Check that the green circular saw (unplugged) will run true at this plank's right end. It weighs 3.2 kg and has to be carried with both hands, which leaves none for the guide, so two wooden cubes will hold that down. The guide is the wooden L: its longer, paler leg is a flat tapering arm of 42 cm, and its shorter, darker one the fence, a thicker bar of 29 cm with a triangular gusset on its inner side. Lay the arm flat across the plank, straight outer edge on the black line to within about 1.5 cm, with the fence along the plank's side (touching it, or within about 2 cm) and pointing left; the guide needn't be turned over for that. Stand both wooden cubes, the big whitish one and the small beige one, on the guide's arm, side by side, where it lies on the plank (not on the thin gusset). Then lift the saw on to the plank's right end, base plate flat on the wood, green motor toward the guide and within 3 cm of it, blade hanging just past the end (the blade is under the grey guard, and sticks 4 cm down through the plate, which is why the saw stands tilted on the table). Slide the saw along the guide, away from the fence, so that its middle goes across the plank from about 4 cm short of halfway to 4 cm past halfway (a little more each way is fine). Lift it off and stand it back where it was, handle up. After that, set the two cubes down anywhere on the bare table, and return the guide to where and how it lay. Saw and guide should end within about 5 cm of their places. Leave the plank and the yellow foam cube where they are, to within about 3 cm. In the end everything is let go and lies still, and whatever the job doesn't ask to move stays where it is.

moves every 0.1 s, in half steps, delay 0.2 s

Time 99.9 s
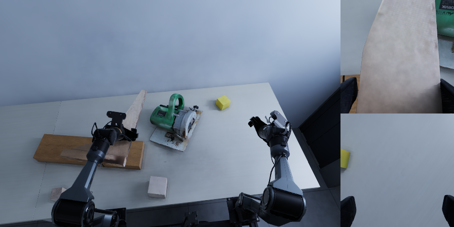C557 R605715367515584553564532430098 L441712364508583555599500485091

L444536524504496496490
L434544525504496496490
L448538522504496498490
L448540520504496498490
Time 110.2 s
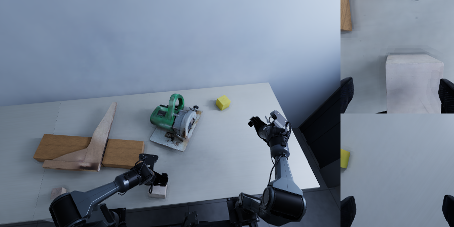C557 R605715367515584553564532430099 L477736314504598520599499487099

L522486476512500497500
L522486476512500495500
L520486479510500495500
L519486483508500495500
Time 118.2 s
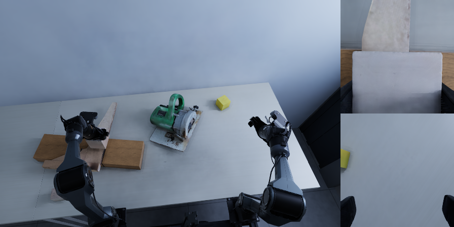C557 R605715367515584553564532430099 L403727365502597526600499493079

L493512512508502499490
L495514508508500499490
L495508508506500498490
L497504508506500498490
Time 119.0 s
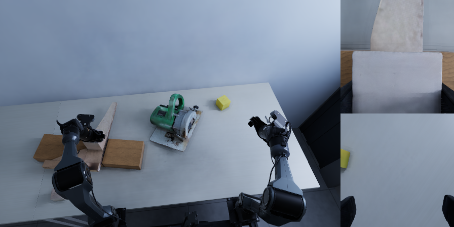C557 R605715367515584553564532430099 L401731365503596527600499492079

L499514508504500498522
L499514508504500498522
L499512508502498498518
L504504502
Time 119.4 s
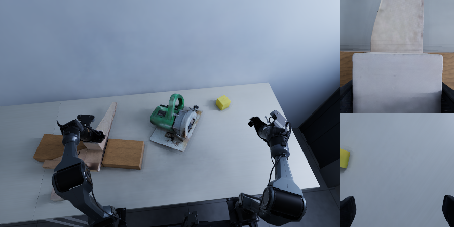C557 R605715367515584553564532430099 L400733366502596529600500492097

L506498502
L504498500
hold
hold
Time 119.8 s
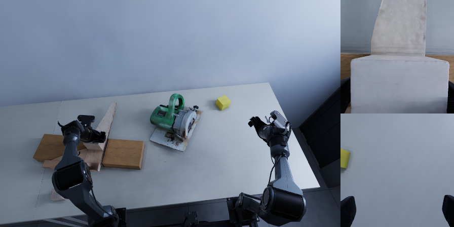C557 R605715367515584553564532430099 L401734367503596529600499492099

hold
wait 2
L501470490
L499440480
L492400469
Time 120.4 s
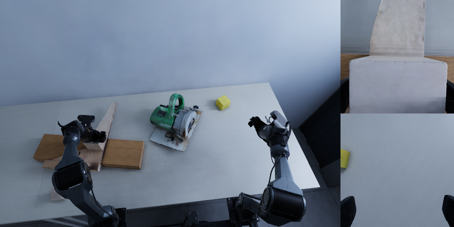C557 R605715367515584553564532430099 L401733367503595530600499492099

L485374465
L463416455498498502500
L444466446
L430506441496496504500
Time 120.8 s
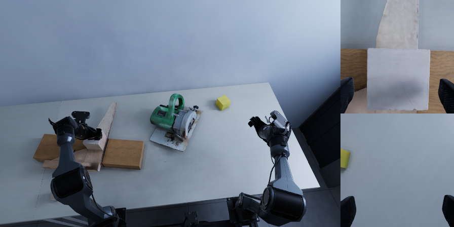C557 R605715367515584553564532430099 L399717362504595531600498493099

L447512454
L455516453
L454518450498498502500
L446524444
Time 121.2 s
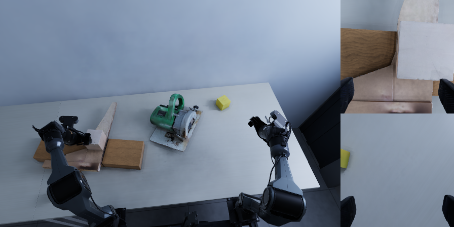C557 R605715367515584553564532430099 L389719354503596528600498496099

L455518459
L457518455502498502481
L456518449502496502481
L452522438502496502489
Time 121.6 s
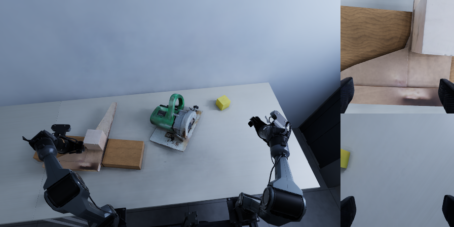C557 R605715367515584553564532430099 L381723346503596527600498497091

L462516451
L466518449502496502500
L466520443
L463524433502494502500
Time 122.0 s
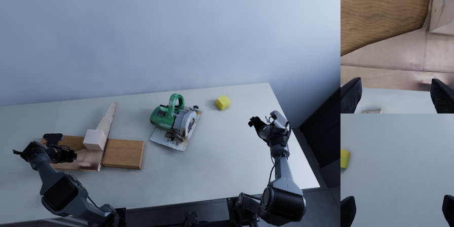C557 R605715367515584553564532430099 L375726336502596527600498500081

L470518448
L474518444502496502500
L475520438502496502500
L473524426504494502500
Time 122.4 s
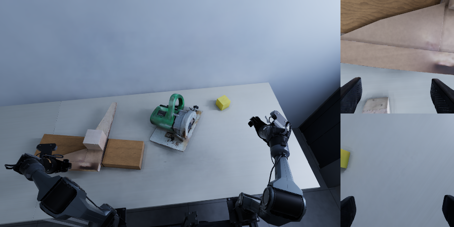C557 R605715367515584553564532430099 L370730327502596528600497504081

L480518442
L484518441502496504500
L488520439502496504500
L489522437
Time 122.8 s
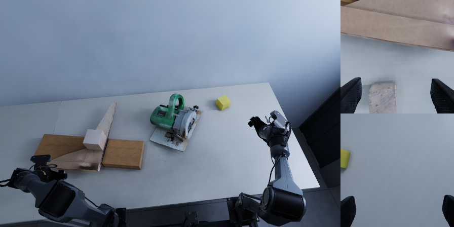C557 R605715367515584553564532430099 L366734316501596529600497507081

L490518443502496504500
L493512461
L496508470
L500508474502498502500
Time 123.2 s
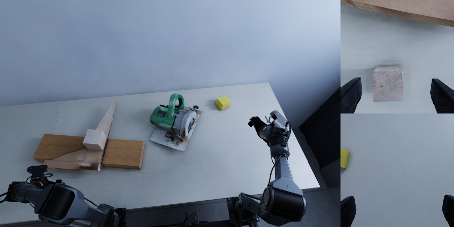C557 R605715367515584553564532430099 L365738306499595530599498511081

L500508474
L500506478
L499504480500498502500
L501504482
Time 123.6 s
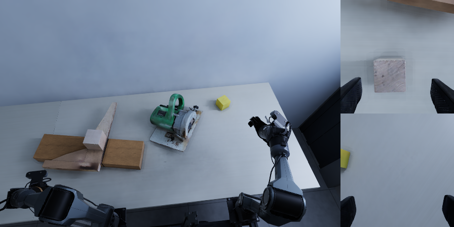C557 R605715367515584553564532430099 L365739302498595531599498511081

L501504482
L501504482
L501504488
L500502494
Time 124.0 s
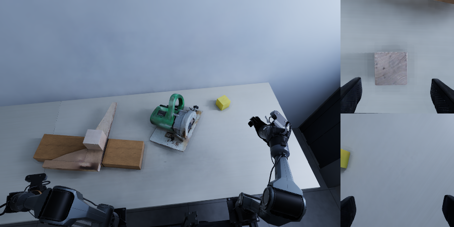C557 R605715367515584553564532430099 L365740299498595531599498512081

hold
hold
hold
L496520506502496502500
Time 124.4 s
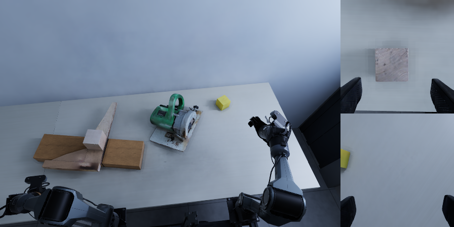C557 R605715367515584553564532430099 L365740298498595531599498512081

L489540511
L487560519
L486572523500496500500
L492568523
L496560522
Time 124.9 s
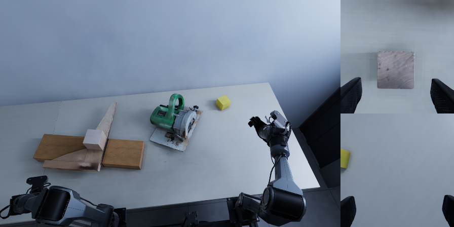C557 R605715367515584553564532430099 L363748300495595531599500515081

L497550518
L499542516
L501528512500502498460
L503516508500502498460
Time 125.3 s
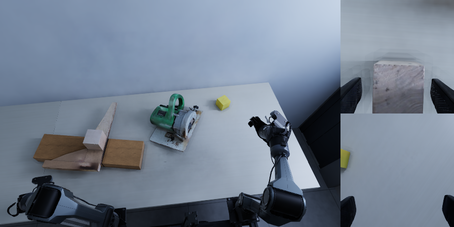C557 R605715367515584553564532430099 L362756303494595531599500517081

L504508506500502498460
L504506504498502498460
L504506504498502498460
L504506504498502498460
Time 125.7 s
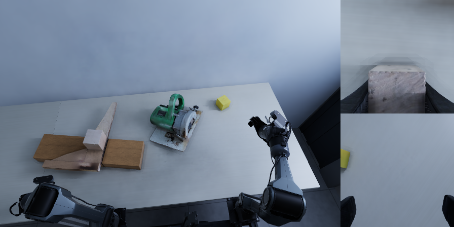C557 R605715367515584553564532430099 L362757303494595532599500517048

L504478502
L504450498
L507414511500504500490
L510386523
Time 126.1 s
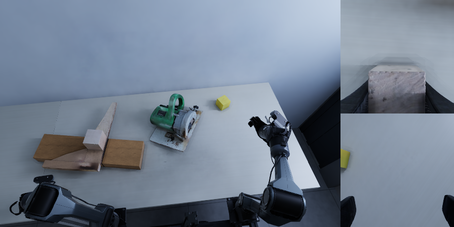C557 R605715367515584553564532430099 L362756304495595531599500516048

L521400544502508504490
L530422558502508504490
L535442565502510504490
L539450567502508504490
